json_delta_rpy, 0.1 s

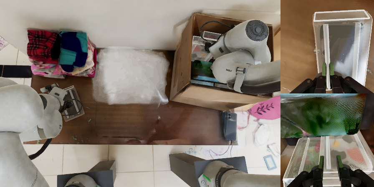R 576 -345 275, 24 -5 -97, 22 97 0, 31. L 393 422 44, 9 3 -100, 32 -95 0, 10. Camera 212 78 1129, 21 -7 -98, -9 -100 5

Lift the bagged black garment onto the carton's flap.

{"right": {"position": {"x": -0.1, "y": -0.4, "z": 1.4}, "grip": 0.40}, "left": {"position": {"x": -1.0, "y": -0.1, "z": 11.8}, "rotation": {"roll": 0.0, "pitch": -0.4, "yaw": -0.4}, "grip": 0.00}}
